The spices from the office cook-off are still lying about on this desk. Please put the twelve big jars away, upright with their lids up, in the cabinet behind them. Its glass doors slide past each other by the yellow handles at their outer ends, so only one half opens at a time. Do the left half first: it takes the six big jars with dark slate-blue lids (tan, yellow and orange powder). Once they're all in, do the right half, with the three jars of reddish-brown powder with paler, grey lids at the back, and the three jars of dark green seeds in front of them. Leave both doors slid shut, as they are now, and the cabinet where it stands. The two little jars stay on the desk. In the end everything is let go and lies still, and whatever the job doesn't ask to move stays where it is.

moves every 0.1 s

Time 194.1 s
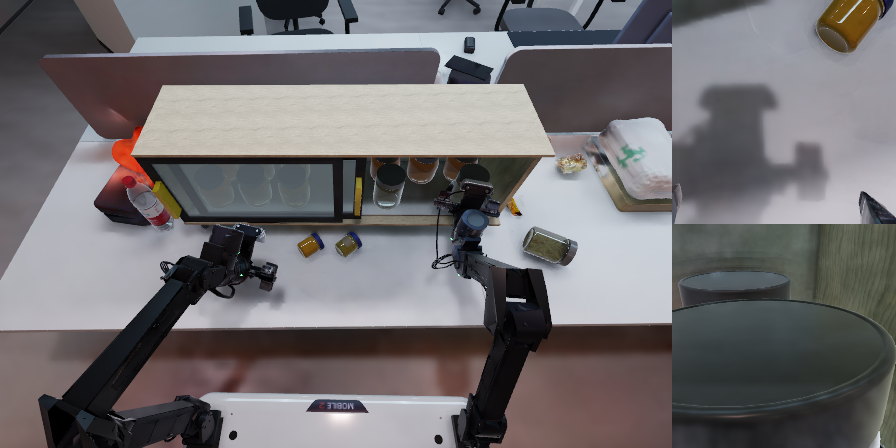C558 R591683400528503596596499472079 L447686339514588545595500470088

R501478501508500500490
R501478501508500500490
R501478501508500500490
R501478501508500500490
R500482500507500500490
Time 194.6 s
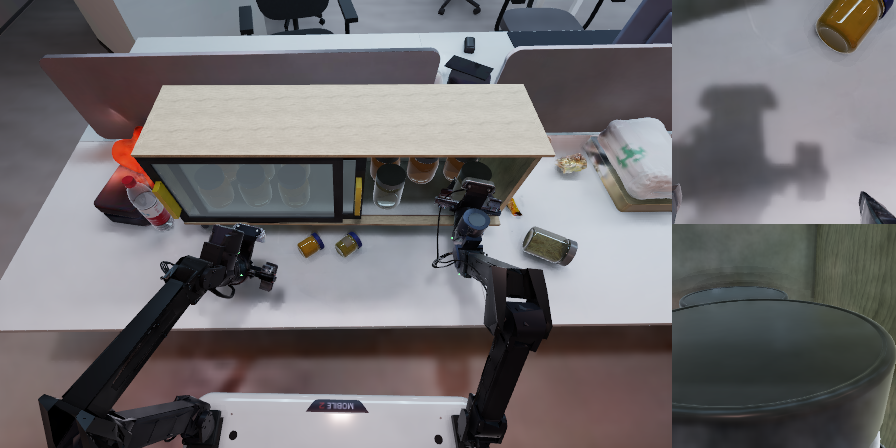C558 R592681401528499596596500472079 L447686339514588545595500470088

R499488500504500500490
R499493500
R500496500
R500497500
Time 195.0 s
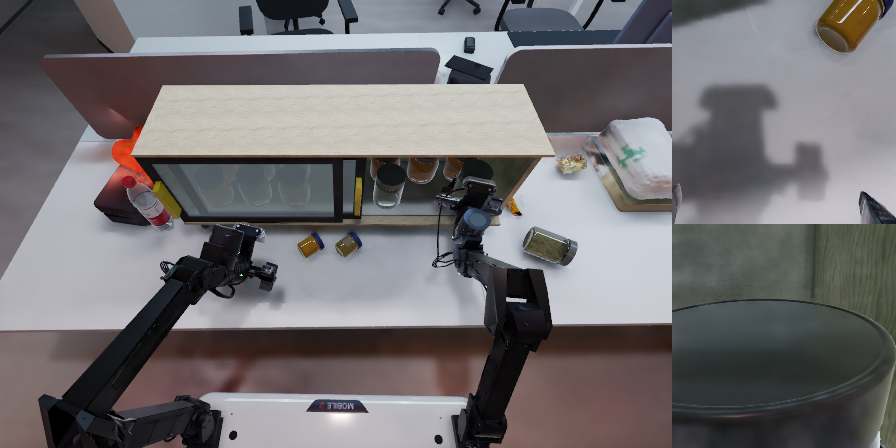C558 R592679401528497596596501472079 L447686339514588545595500470088

R499497500
R500498500
R500499500
hold
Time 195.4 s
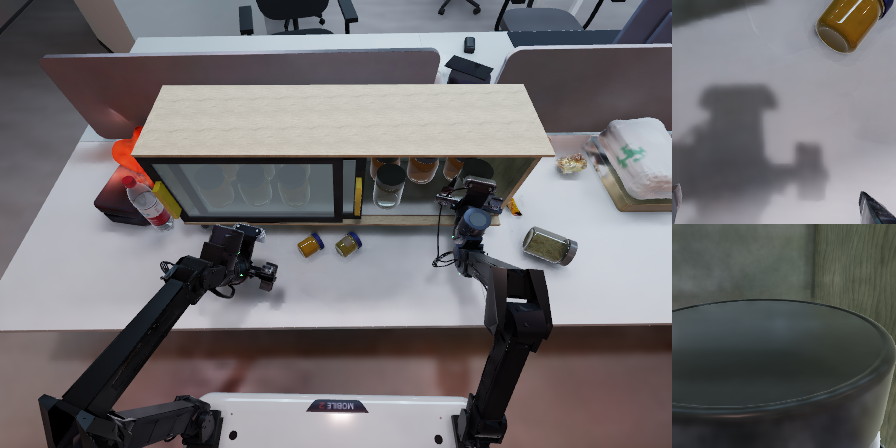C558 R592678401528496596596501472079 L447686339514588545595500470088

hold
R500507501
R500514501
R500517501500500500504
R500519501
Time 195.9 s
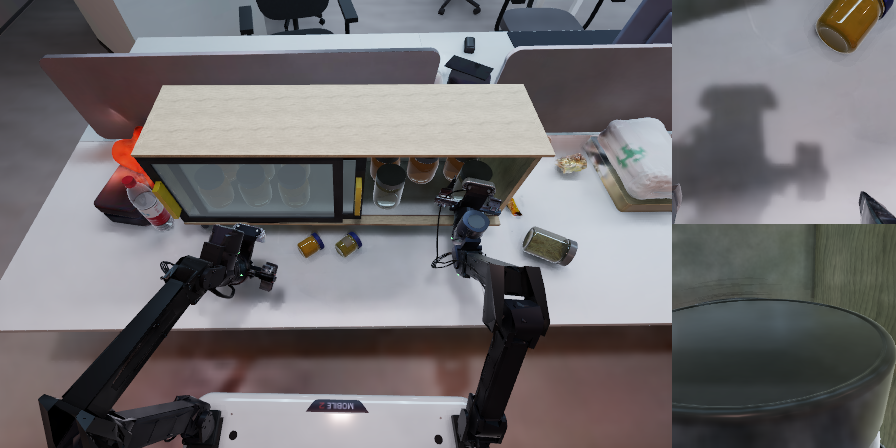C558 R592680401528495596596501472079 L447686339514588545595500470088

R500514500499500500514
R500510499499500500510
R499512496497500500506
R498523493492499500500
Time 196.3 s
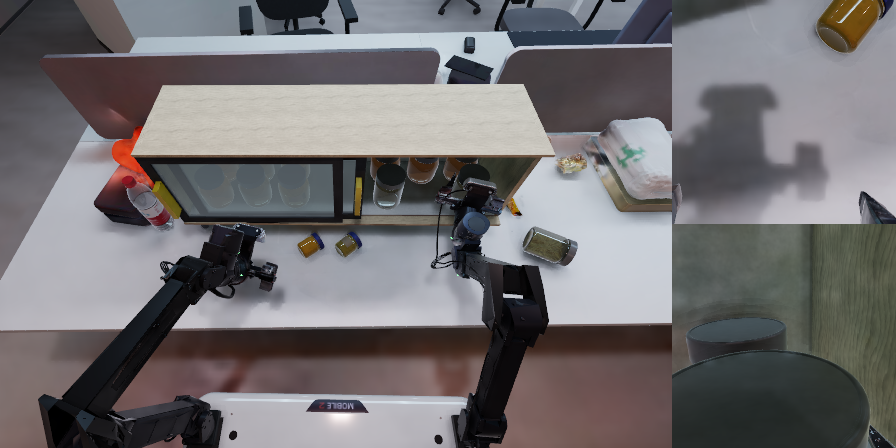C558 R591677401528489595596503472088 L447686339514588545595500470088

R495526484491499500500
R492526476492500500500
R492525469492501501500
R494524465492502503500
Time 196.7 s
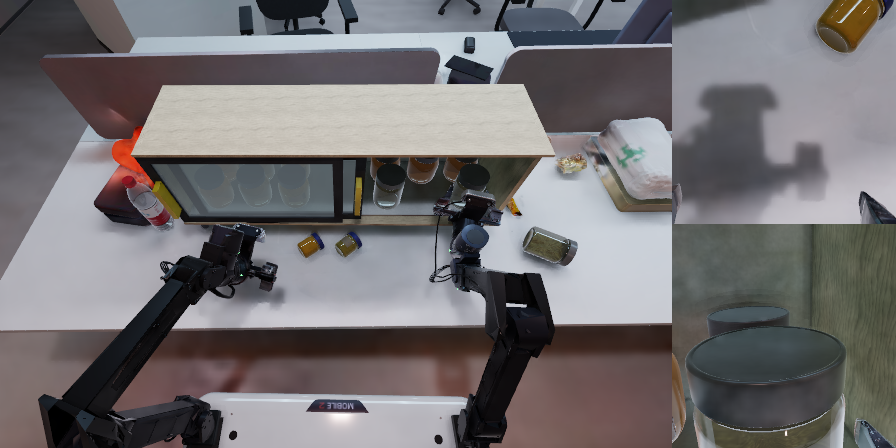C558 R588677391528490595596503472088 L447686339514588545595500470088

R508526466490505509500
R519529468487508515500
R527533474485511519500
R530536479484512520500
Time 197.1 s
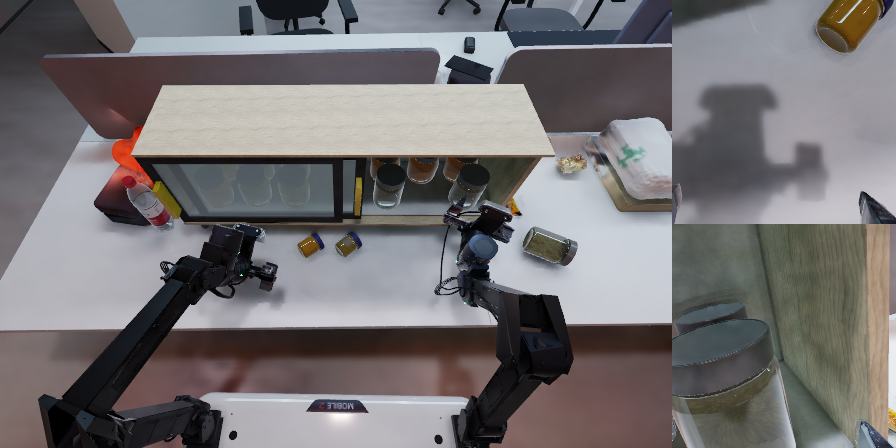C558 R595677380538499593591519463088 L447686339514588545595500470088

R529539482483511520500
R528539482483511520500
R528537483483511520500
R527535483484512520500
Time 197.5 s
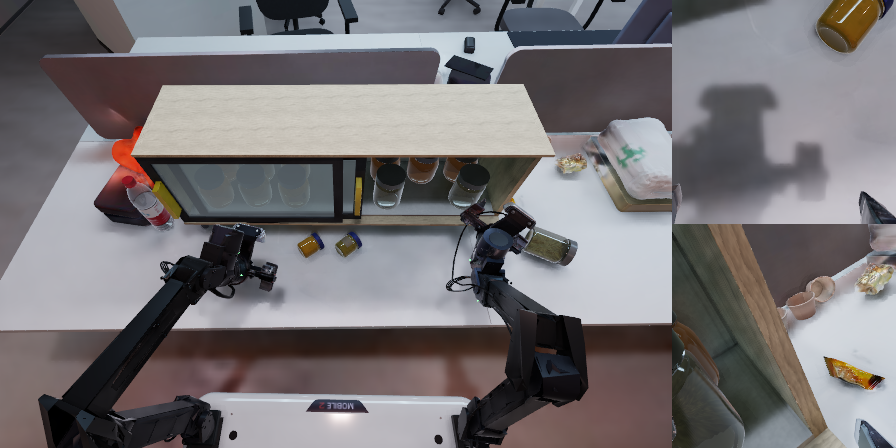C558 R604680376547515587580534451088 L447686339514588545595500470088

R526535483484512520500
R525535483483512520500
R524534483483512520500
R523534483483512521500
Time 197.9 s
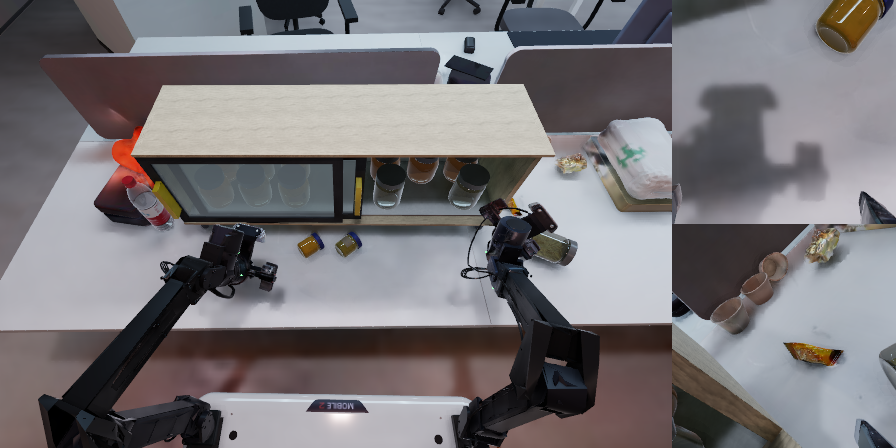C558 R615681373554535577560548436088 L447686339514588545595500470088

R522534484483512521500
R520534484483512521500
R519536485483512521500
R518537484483512521500
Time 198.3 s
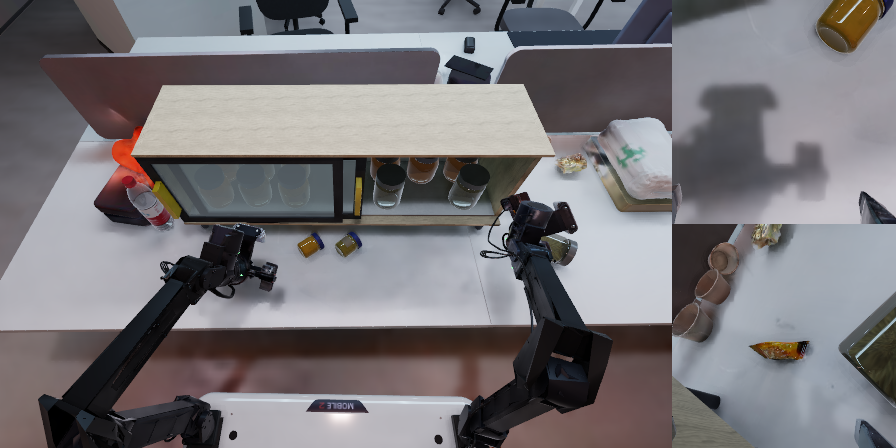C558 R625682371554553565538554425088 L447686339514588545595500470088

R518536483484513522500
R517534483484513522500
R516534482484513522500
R514534482484513522500
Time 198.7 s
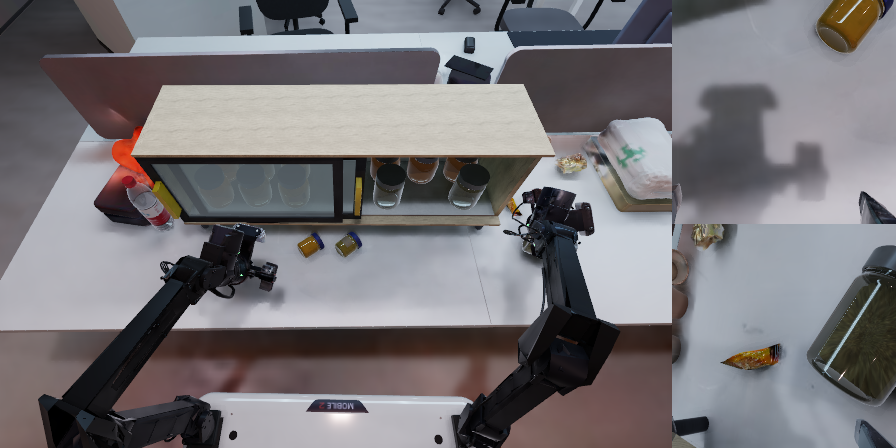C558 R633684371549569553513555417088 L447686339514588545595500470088

R513534480484514522500
R512534479485514522500
R512533478486514522500
R511532478486514521500
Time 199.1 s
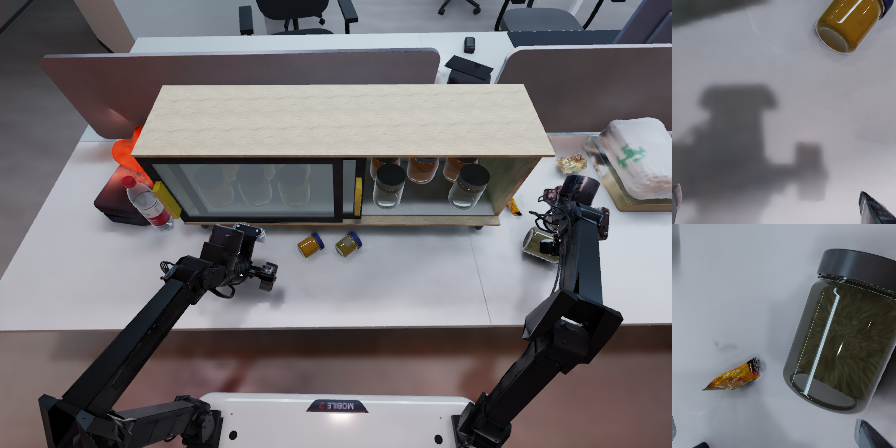C558 R641686370541581541486550415088 L447686339514588545595500470088

R503530480487509516500
R500529480488508515500
R500527481489507514500
R501527480489507514500
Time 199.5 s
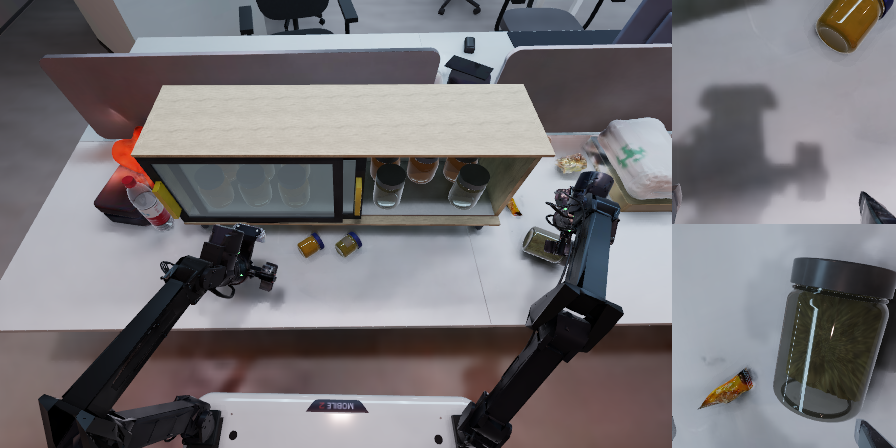C558 R645688369535586536474546415088 L447686339514588545595500470088

R500527480489507513500
R496525482489505510500
R496524482490504510500
R497524482490505511500
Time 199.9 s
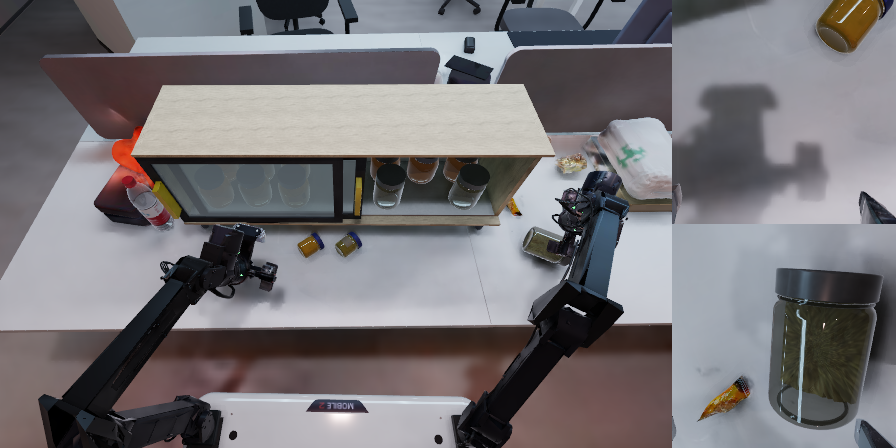C558 R647689368530589533464543417088 L447686339514588545595500470088

R499525481490506512500
R497525481489504510500
R493524483490502508500
R492522484491501507500
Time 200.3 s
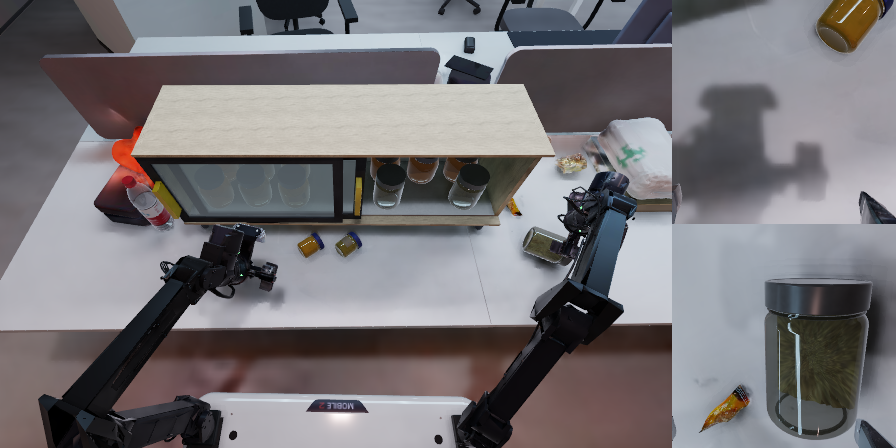C558 R649690367527591531458540419088 L447686339514588545595500470088

R491521485491500506500
R491521485490500506500
R492521485490500506500
R494517487492500505500
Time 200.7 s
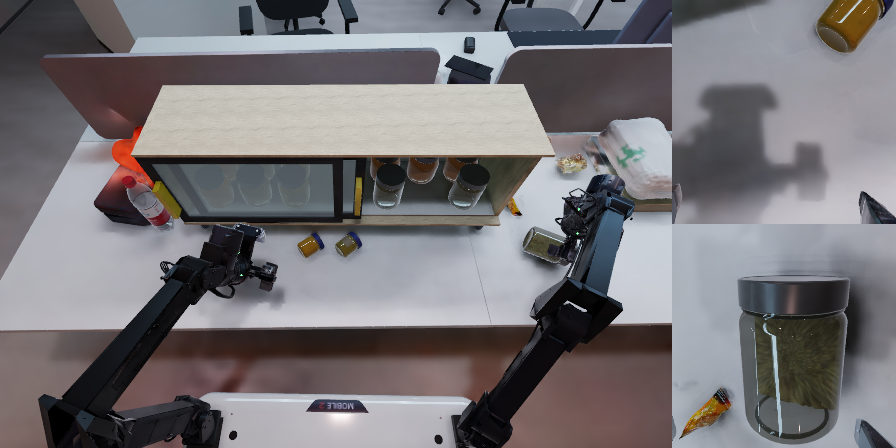C558 R648693364524594526457534417088 L447686339514588545595500470088

R496509492496500503500
R498504496
R499502498
hold
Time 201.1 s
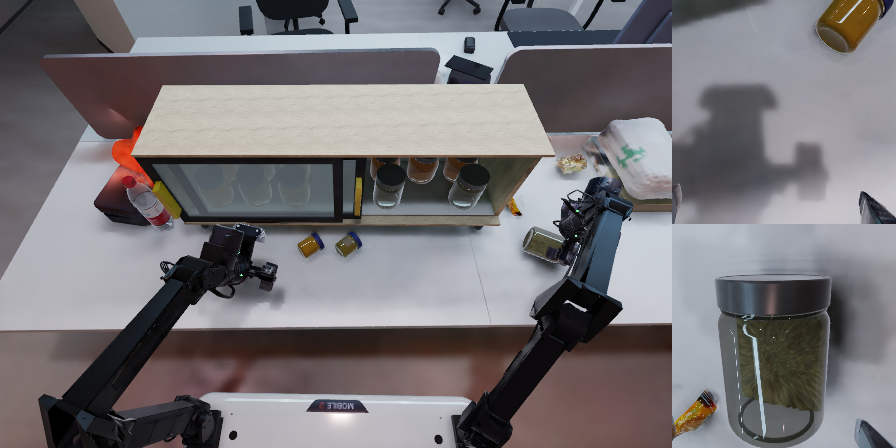C558 R647695363522595524456531416088 L447686339514588545595500470088

hold
hold
R504513501
R508525503498499501500
R510533506
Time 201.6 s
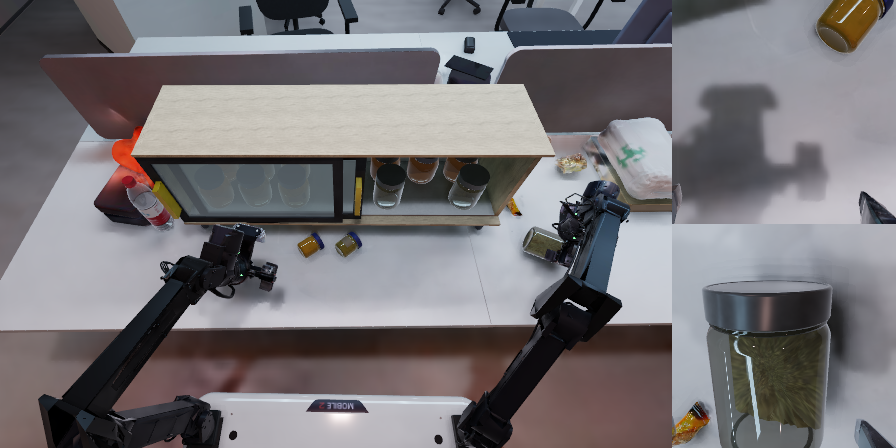C558 R648699363521595523456530416088 L447686339514588545595500470088

R509534508498499501500
R507529509
R507526508499500500500
R506520506
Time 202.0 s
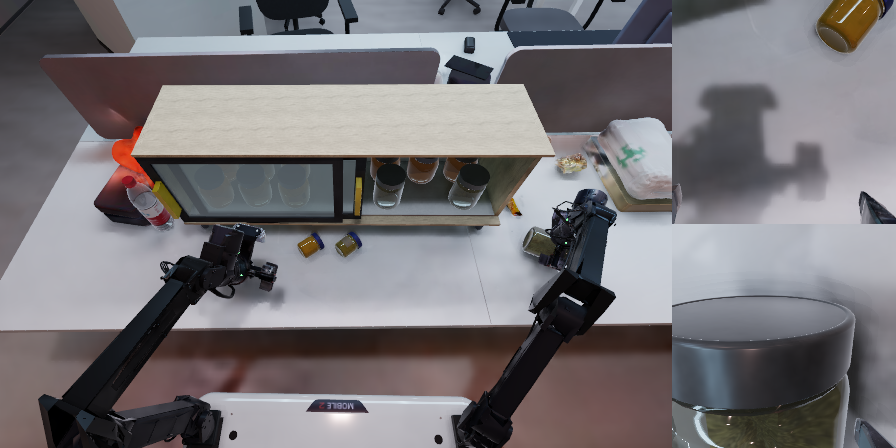C558 R651713366519596520456527414088 L447686339514588545595500470088

R505517505499500500500
R504509503500500500470
R502505501500500500470
R501500500500500500480
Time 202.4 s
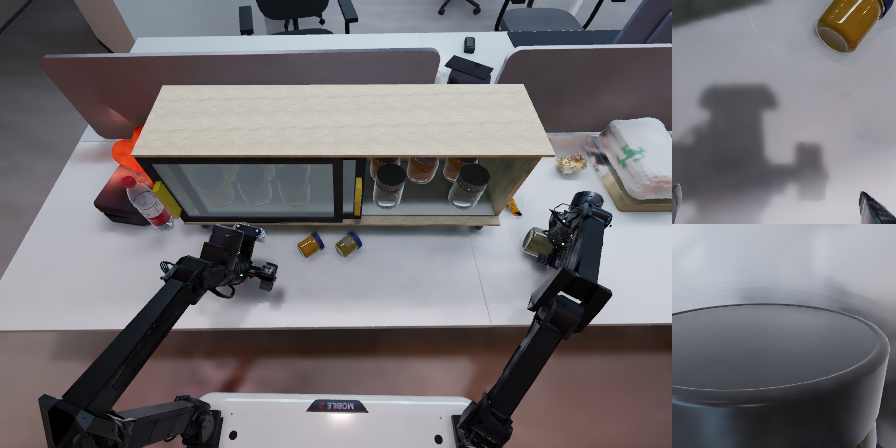C558 R652716367519596520456526414079 L447686339514588545595500470088

R501498499500500500480
R500491499500500500480
R499483498501500499490
R493463499504496493490
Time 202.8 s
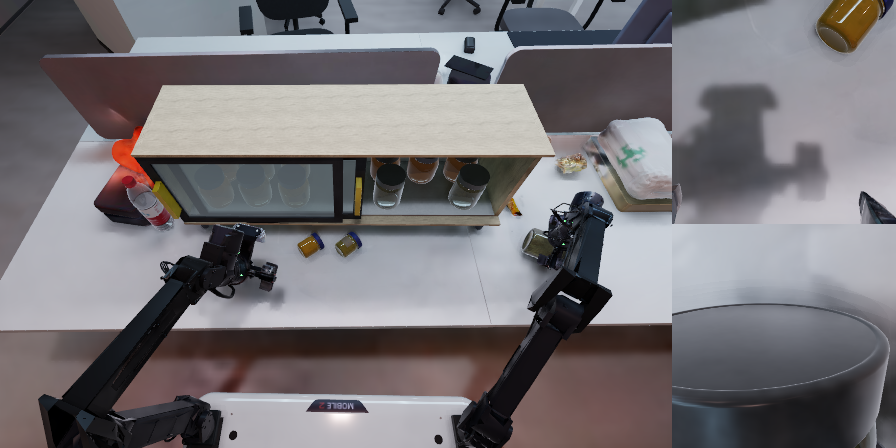C558 R651716366518597518456524414079 L447686339514588545595500470088

R488443503508491486490
R486439509511487481490
R486449514512486479490
R487464510511486480490
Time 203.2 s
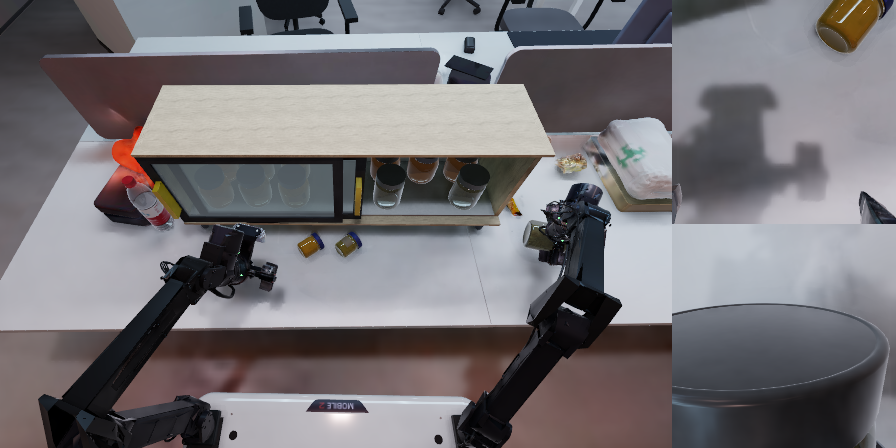C558 R643700365530591530476537410079 L447686339514588545595500470088

R488468507510487480490
R489464509512487479490
R490461510514487478490
R487462510514487479490
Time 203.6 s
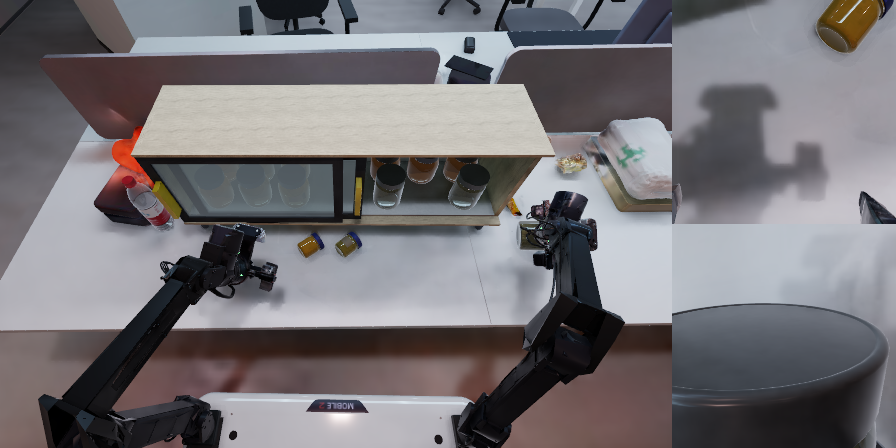C558 R635693365541580544501547412079 L447686339514588545595500470088

R486463509514487479490
R485463508515487479490
R484463508515487479490
R482462510516487479490
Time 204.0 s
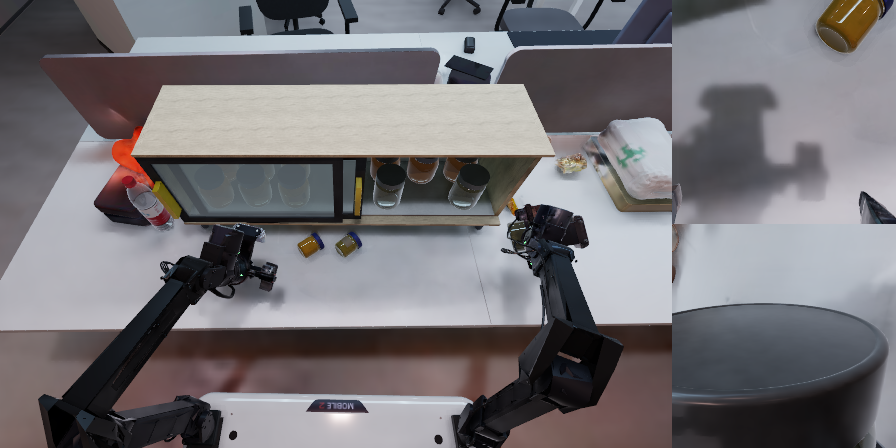C558 R628689364545569557524553418079 L447686339514588545595500470088

R480463511516487480490
R477464512517487480490
R475464512517488480490
R472464513517488480490
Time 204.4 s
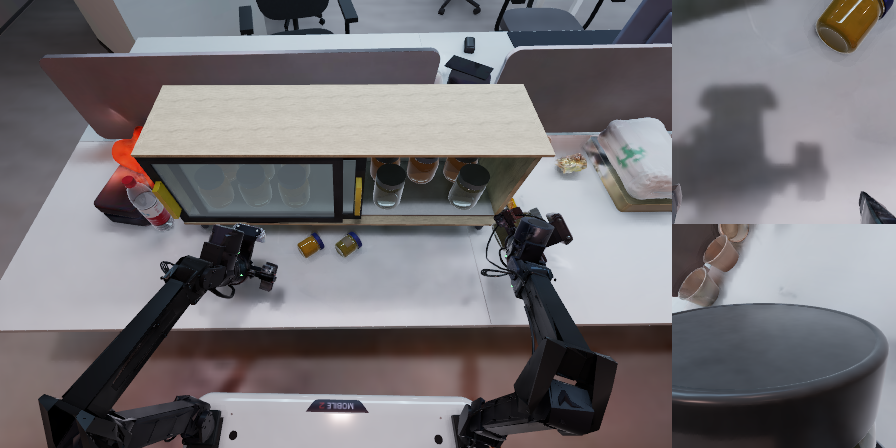C558 R617685365545553572549554431079 L447686339514588545595500470088

R471463513518487480490
R469463514518487481490
R467463514518488481490
R465463514517488482490
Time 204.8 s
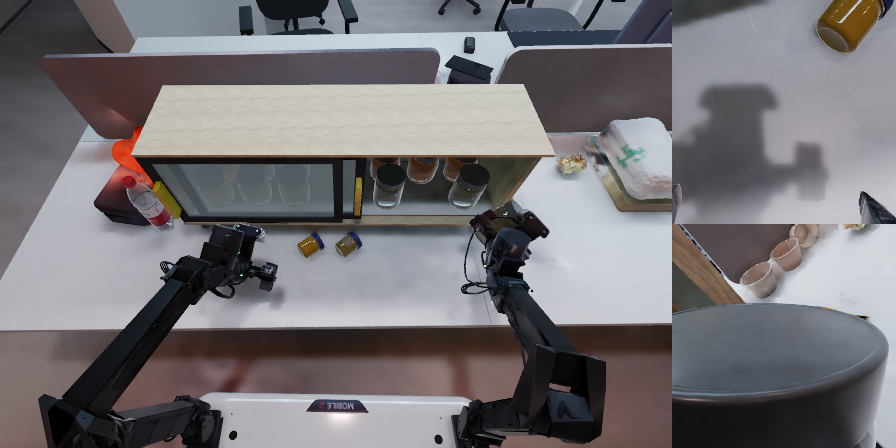C558 R603681369537534586573547450079 L447686339514588545595500470088

R466463513517488482490
R467463514517489483490
R466465515517489483490
R464469515516489483490
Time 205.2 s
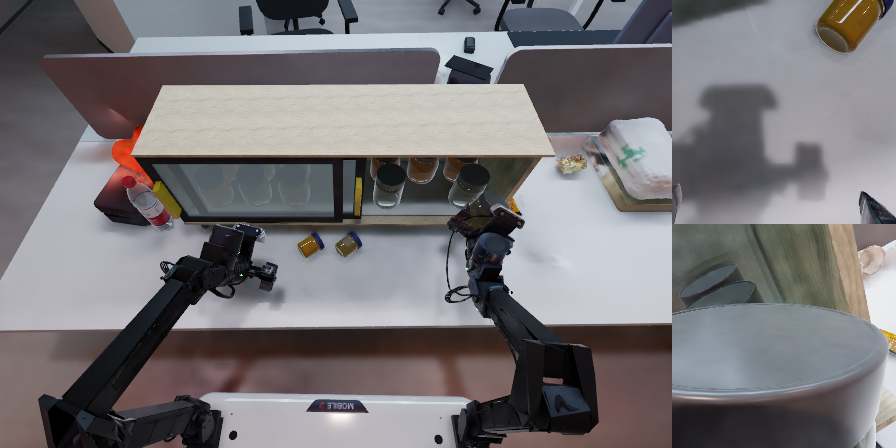C558 R591677373529520594587536466079 L447686339514588545595500470088

R464471515515489484490
R464472516515490484490
R465472517515490485490
R465474519516490485490
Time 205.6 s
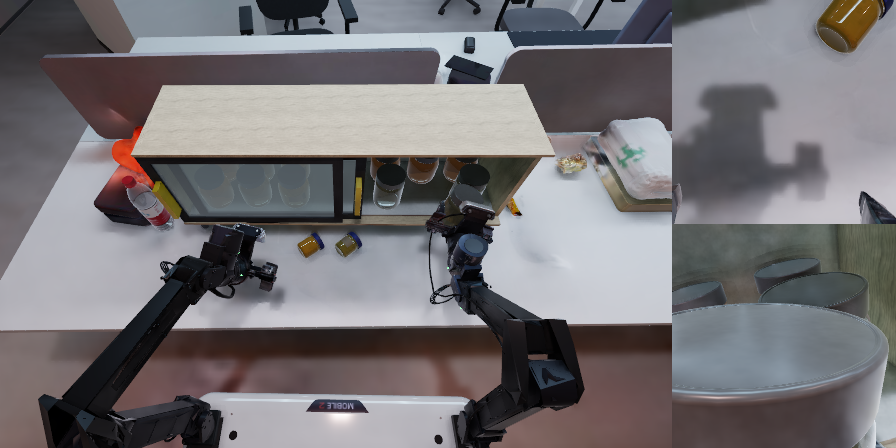C558 R576678379516509598597518482079 L447686339514588545595500470088

R466473521517490486490
R468476523516490487490
R471478524515491489490
R483476515513495494490
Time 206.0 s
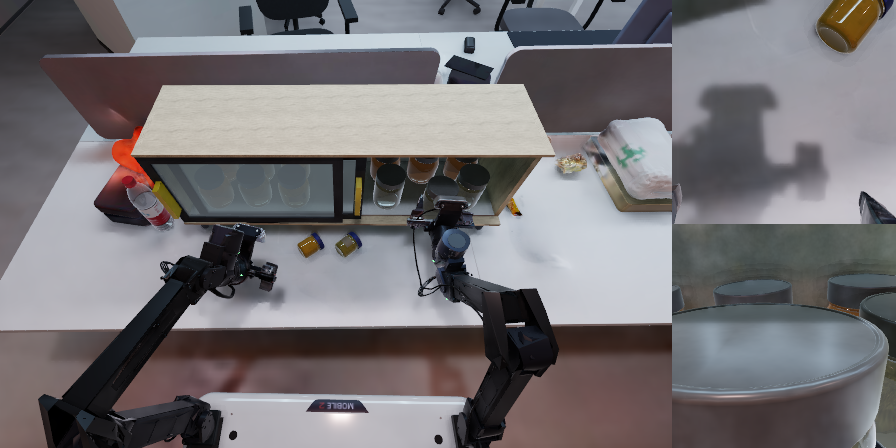C558 R565680388505502600600503495079 L447686339514588545595500470088

R491477515512497497490
R495477519512498499490
R496479520511499499490
R496478513510499500490
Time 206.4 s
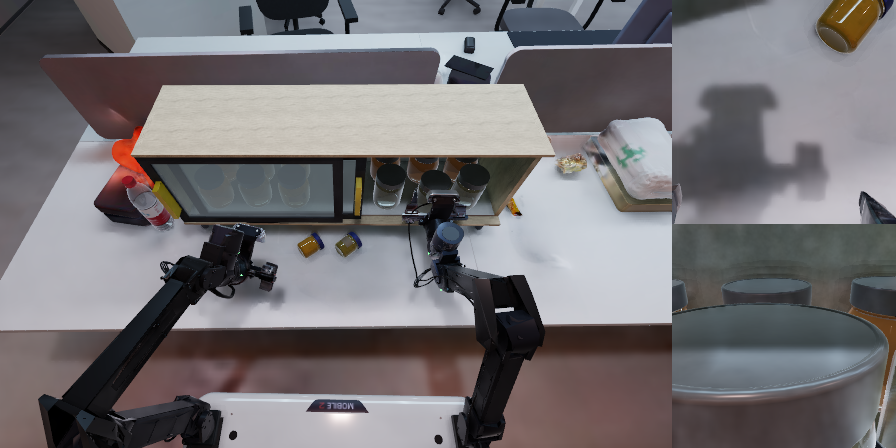C558 R563681394503500600600500497079 L447686339514588545595500470088

R498477510510499501490
R498477510510499501490
R499479509509499501490
R499478507509499501490
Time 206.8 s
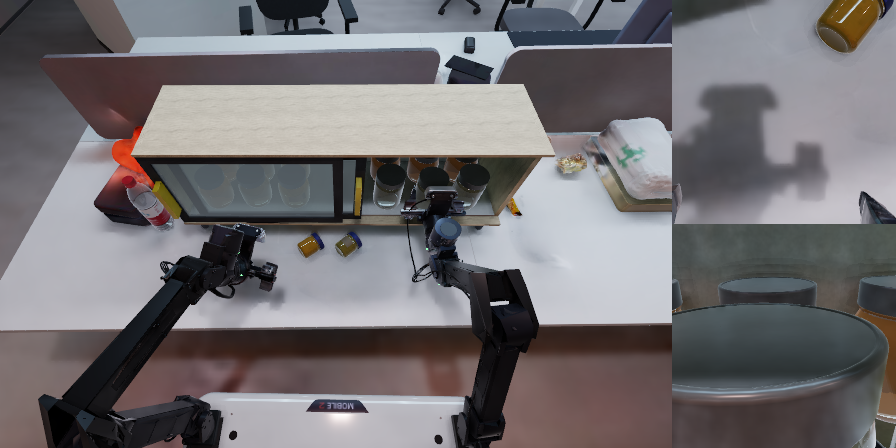C558 R563682398503499600600500497079 L447686339514588545595500470088

R499477507509499501490
R499478507509499501490
R498479507509499501490
R499479505509500501490
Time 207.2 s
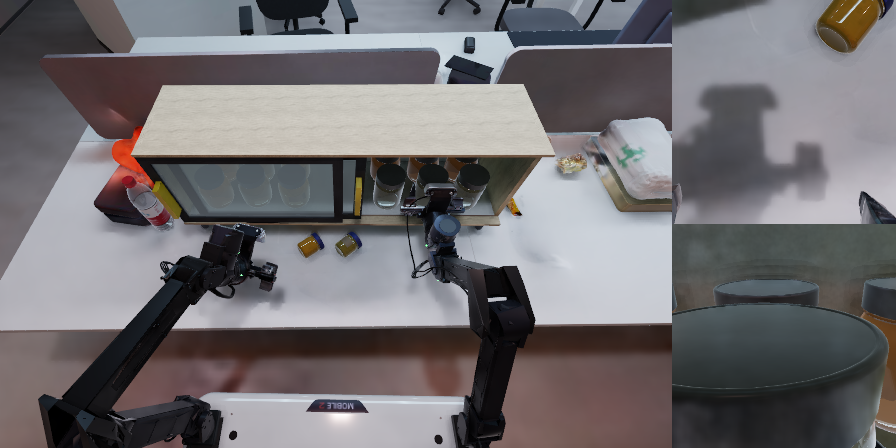C558 R563683401502498600600500498079 L447686339514588545595500470088

R499479502508500501490
R499479500508500501490
R499479500508500501490
R499479500508499501490
R499479500508499501490
R499480500508500501490
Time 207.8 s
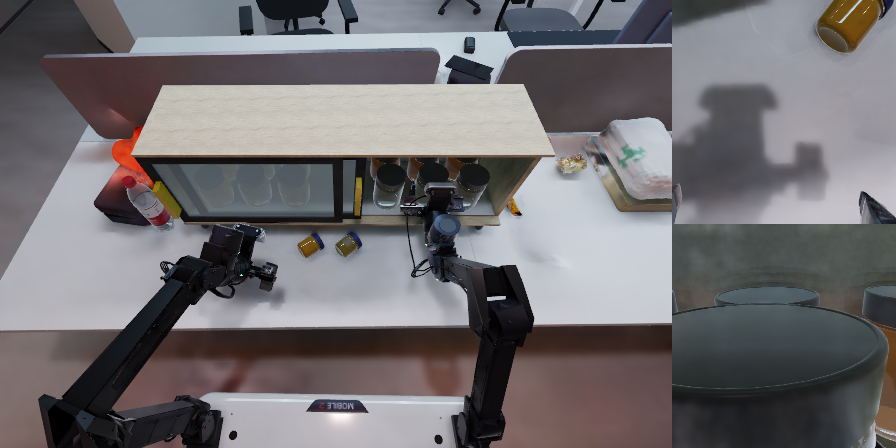C558 R563681401502495600600501498079 L447686339514588545595500470088

R499484500506500501490
R499491500503500500490
R499496499
R500497499
R500498500
R500498500
R500498500
R500498500
R500498500
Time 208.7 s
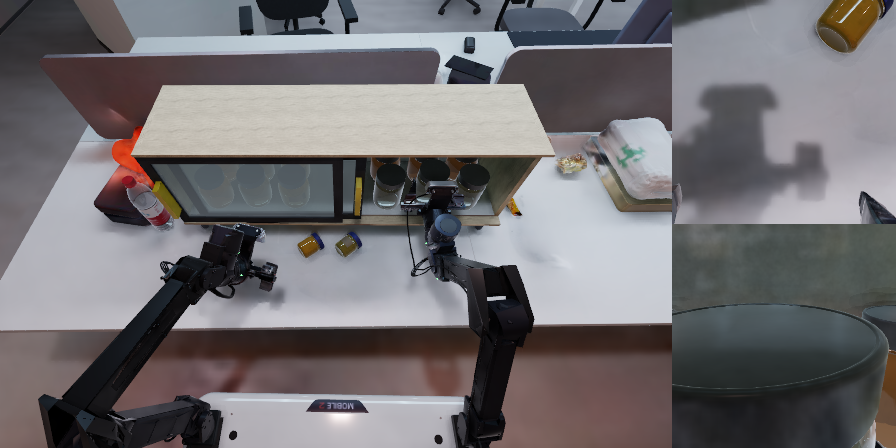C558 R563678401502491600600501498079 L447686339514588545595500470088

hold
hold
hold
R500507501
R500514502
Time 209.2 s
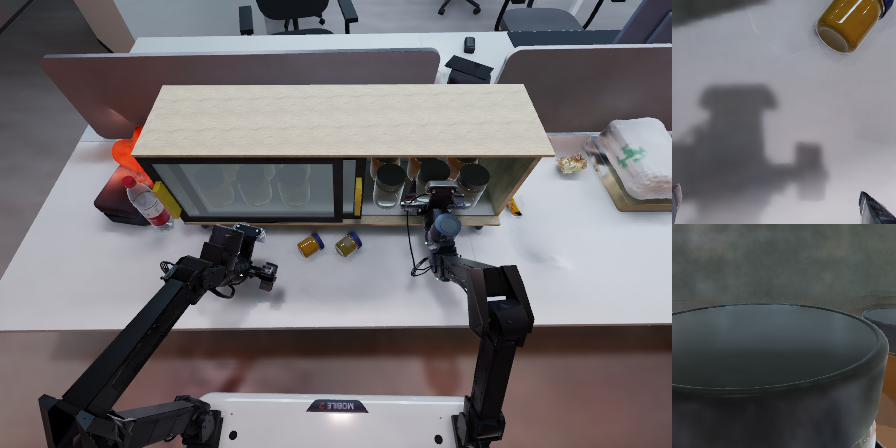C558 R563678401502490599600501498079 L447686339514588545595500470088

R500517502500500500504
R500518501
R500512500499500500514
R500508500500500500510
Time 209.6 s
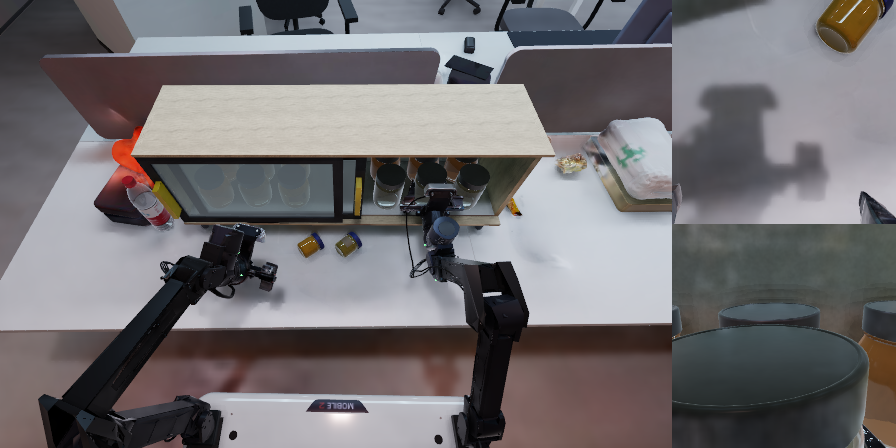C558 R563678402502486599600501498085 L447686339514588545595500470088

R500512496498500500507
R500524493493500499500
R500527484491500499500
R500525476492500499500
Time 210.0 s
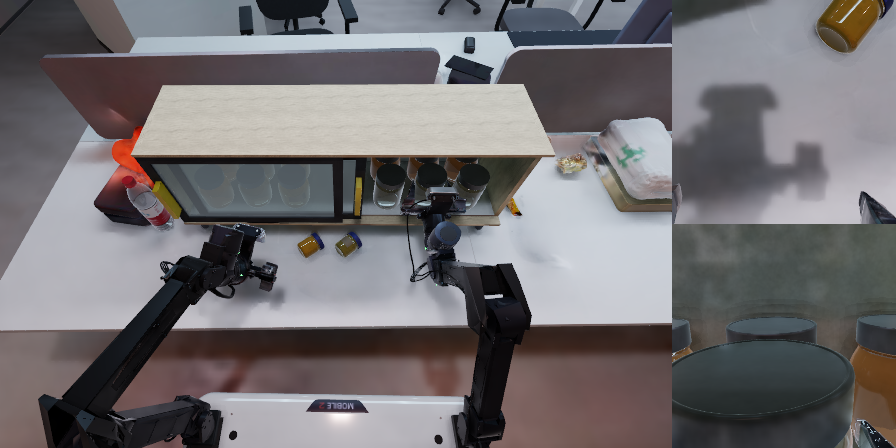C558 R562677397502484599600502498088 L447686339514588545595500470088

R498522469492500500500
R495522465492500500500
R485519469492500500500
R477517474491500499500
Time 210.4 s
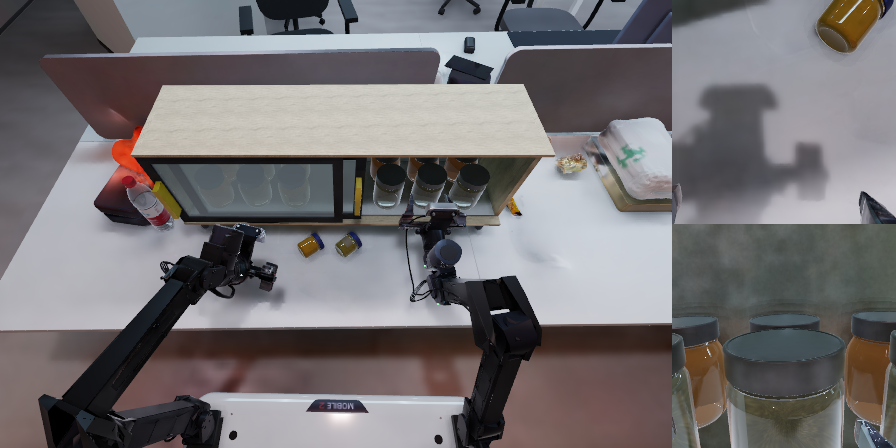C558 R560676386502484599600502498088 L447686339514588545595500470088

R472517476491500499500
R472518479490500499500
R471520482489501498500
R470519484489501498500
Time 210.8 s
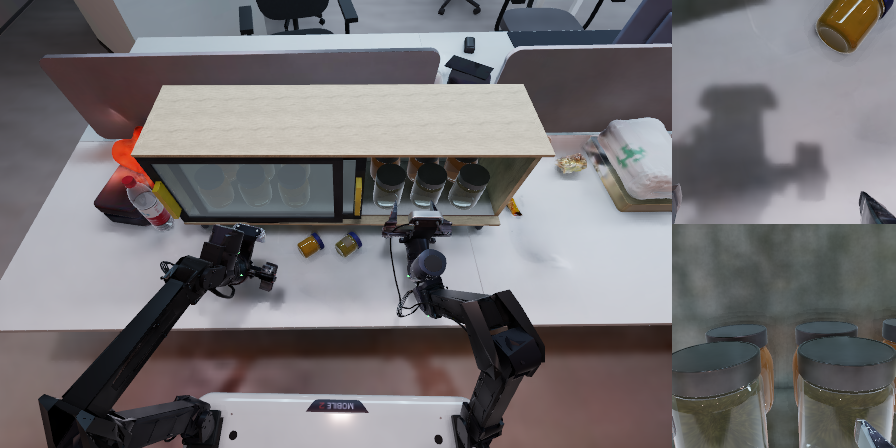C558 R546671377501484599600504500088 L447686339514588545595500470088

R469520486488501497460
R469520487488501496460
R469519488488500496463
R469517491489501496482
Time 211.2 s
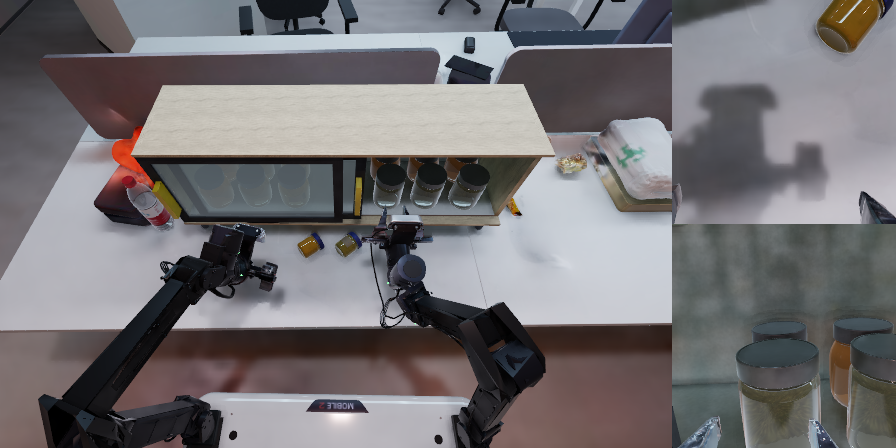C558 R534669372501488599600505500043 L447686339514588545595500470088

R468516493489501496493
R467517493489501495500
R466516496489501495500
R466516499490501495500
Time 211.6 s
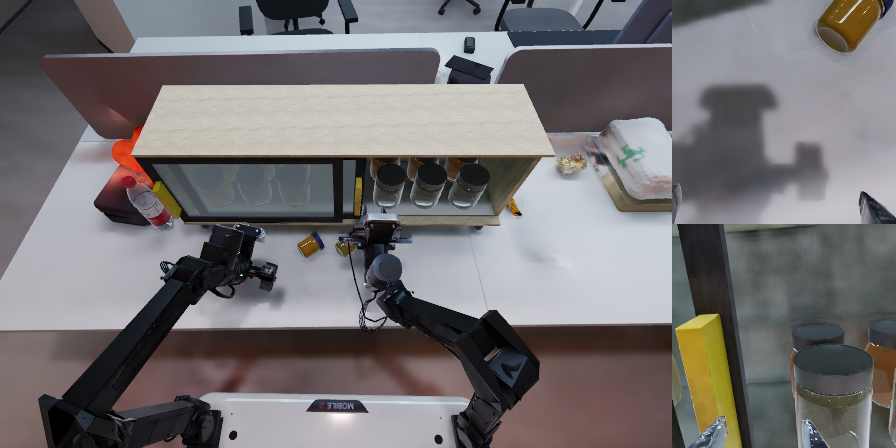C558 R519663369501491600600507500036 L447686339514588545595500470088

R471519502490501494500
R477524504489501493500
R488525515491501493500
R496527525492501494500
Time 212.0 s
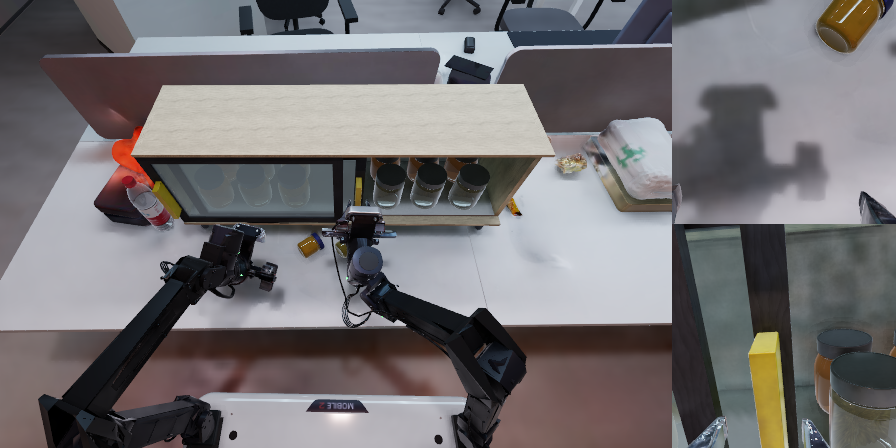C558 R512661372502493600600507498036 L447686339514588545595500470088

R500529526492500494492
R499528523492499494492
R501528514492499494487
R505528508492499494490
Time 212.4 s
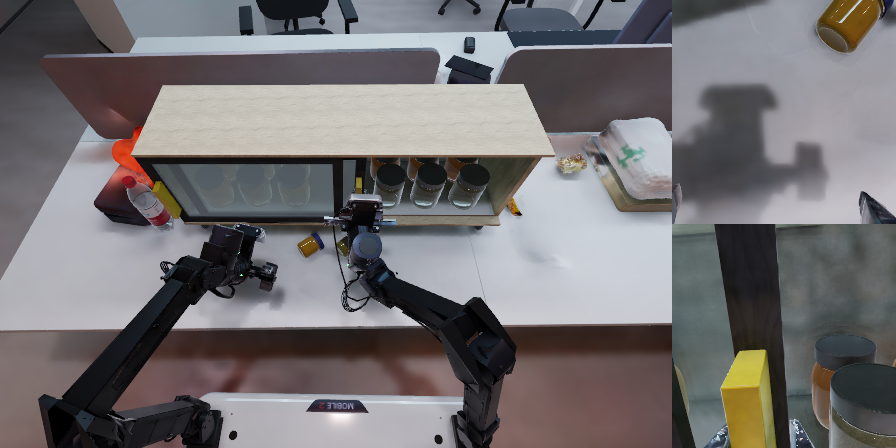C558 R513662379503493600600506498024 L447686339514588545595500470088

R516528504492499495495
R527528502492500495500
R541528502492503495500
R548527502492505496500
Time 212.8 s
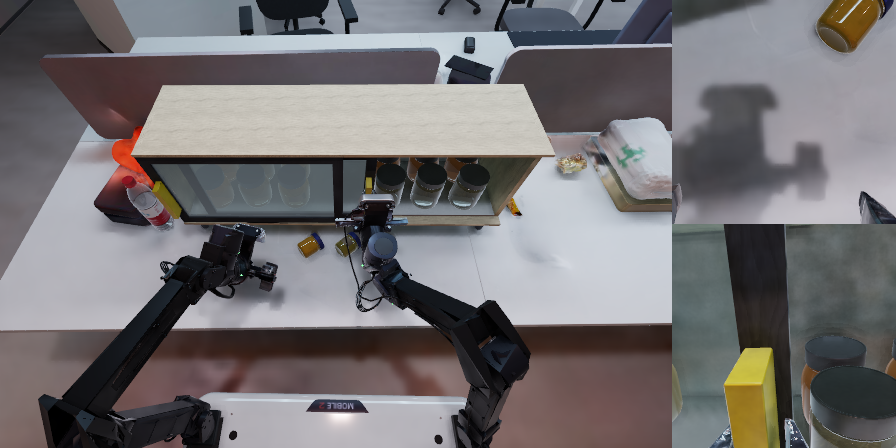C558 R520662379498493600600504503020 L447686339514588545595500470088

R548527502492505496500
R547527503492504496500
R547527503492504496500
R548527502492504497500
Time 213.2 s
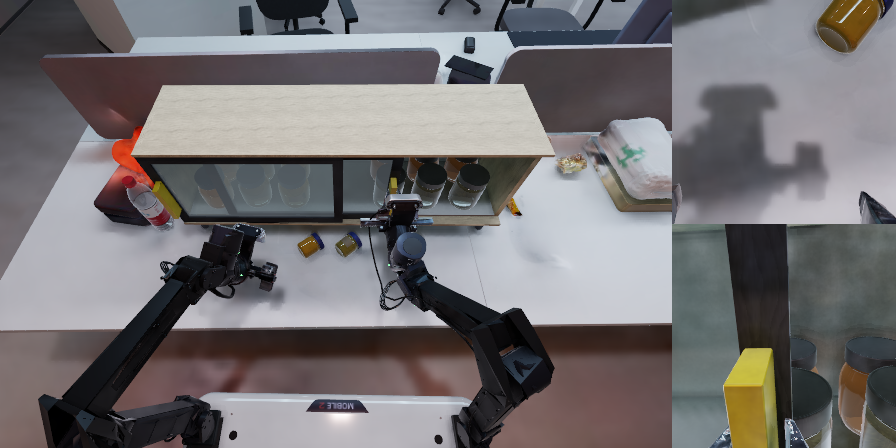C558 R533662379498493600600503502020 L447686339514588545595500470088

R548527501492504497500
R548527501492504497500
R547527502492504498500
R547527502491504498500
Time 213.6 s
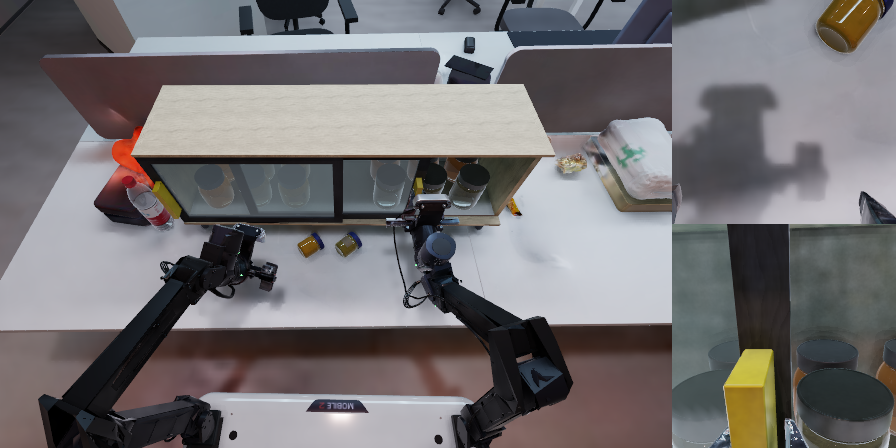C558 R548662379498492600600502502020 L447686339514588545595500470088

R547527501491504499500
R548528500491504499500
R548528500491503499500
R547528500491503499500
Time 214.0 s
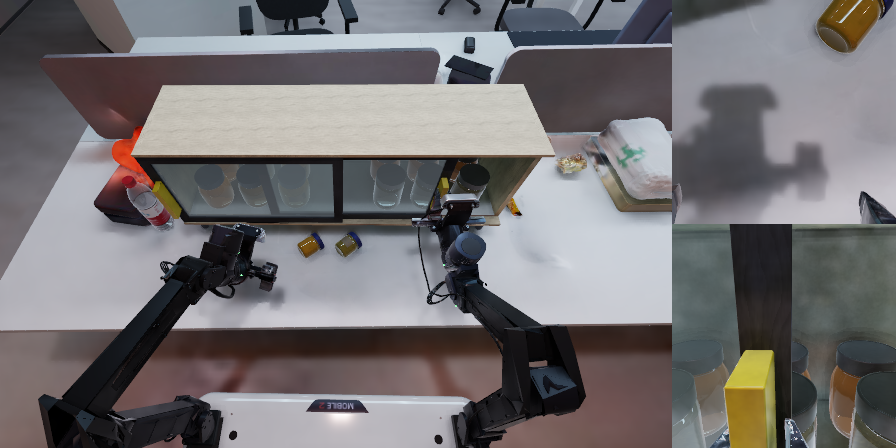C558 R565662379498491600600500502020 L447686339514588545595500470088

R546528500491504500500
R546528500491504501500
R547528500491504501500
R547528500491503501500
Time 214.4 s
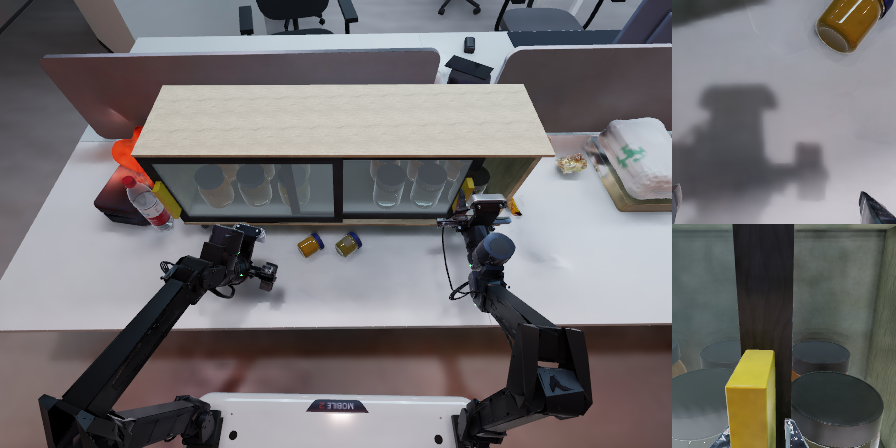C558 R578662379498491600600499502020 L447686339514588545595500470088

R547528501490503501500
R546528501490503502500
R547528501491504502500
R547528501491504503500
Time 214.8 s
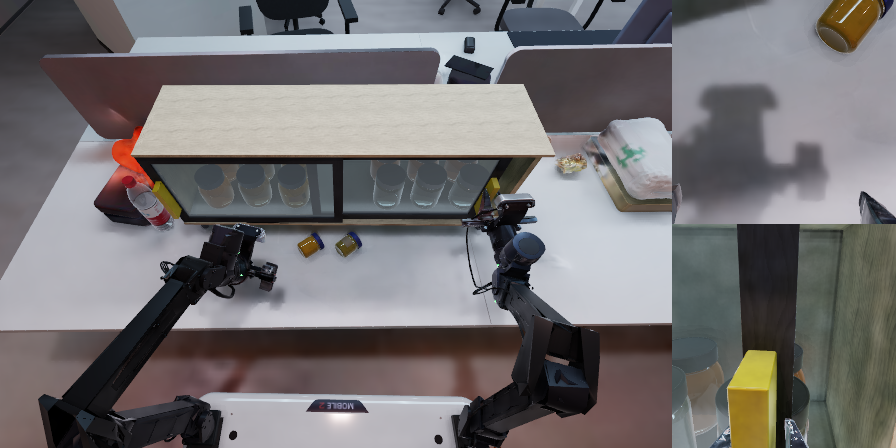C558 R595662379498492600600497502020 L447686339514588545595500470088

R548528500491504503500
R535528500491504504500
R532528500491504504500
R533528501491502504500
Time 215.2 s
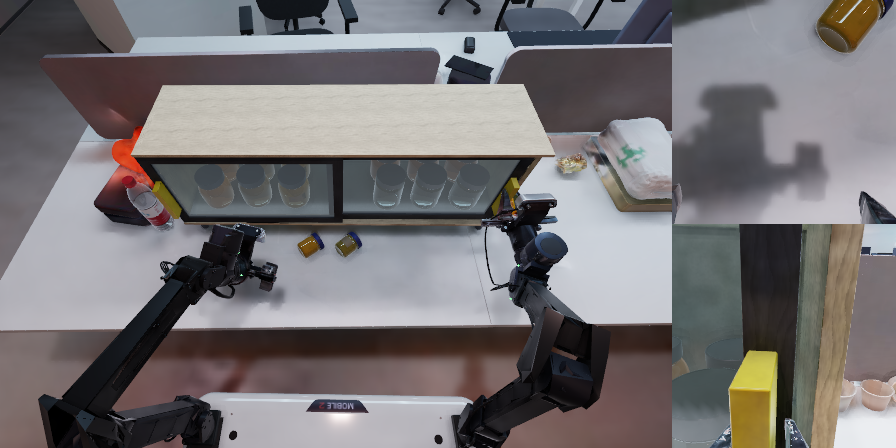C558 R605662379497492600600496502020 L447686339514588545595500470088

R534528501491503505500
R533529500491505505500
R523529500491504505500
R518528500491504505500
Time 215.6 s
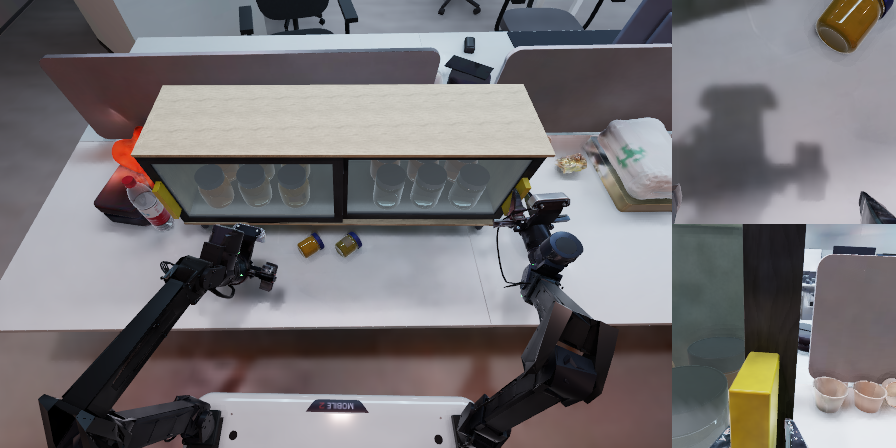C558 R611662379495492600600495504020 L447686339514588545595500470088

R518529497491506506500
R518529494491507506500
R514529483491507506500
R511529476491507505500
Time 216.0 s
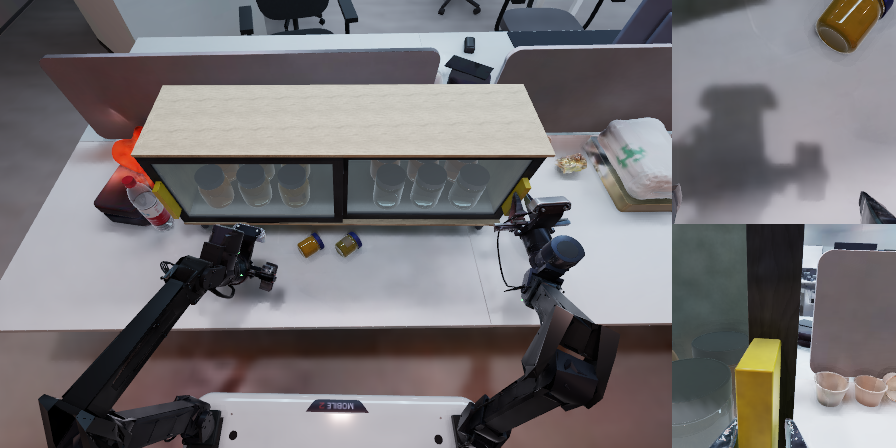C558 R611663375496493600600496504020 L447686339514588545595500470088

R510526479492506505500
R506524483493505505540
R503525485493504505540
R498525488492501504540
